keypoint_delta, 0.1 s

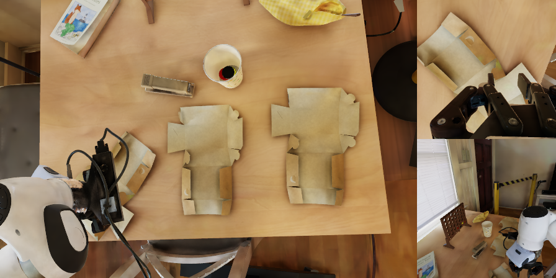R -418 759 -39, 1 100 -1, 24 -1 -97, 41. Camera 848, -24 96 12, 97 24 0

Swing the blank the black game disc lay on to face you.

R481494473485499495510501514
